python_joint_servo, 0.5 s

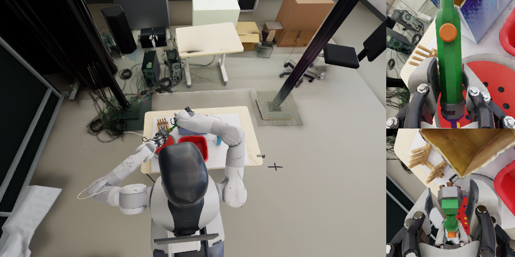R joints 27 -83 -33 -80 141 43 -27, 532 37 214, 43 22 -88, -63 -62 -46, 45. L joints 70 -34 -49 -124 61 0 -35, 465 131 180, 75 -49 -44, -66 -60 -45, 28. Camera -118 -34 1294, 48 -3 -87, -7 -100 0
right.servo_j([0.478, -1.448, -0.580, -1.388, 2.468, 0.745, -0.465])
right.gripper.move(0.045)
left.servo_j([1.226, -0.598, -0.857, -2.172, 1.072, 0.000, -0.606])
left.gripper.move(0.028)

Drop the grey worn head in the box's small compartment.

right.servo_j([0.493, -1.458, -0.606, -1.388, 2.469, 0.734, -0.436])
right.gripper.move(0.000)
left.servo_j([1.226, -0.598, -0.857, -2.171, 1.072, 0.000, -0.606])
left.gripper.move(0.000)
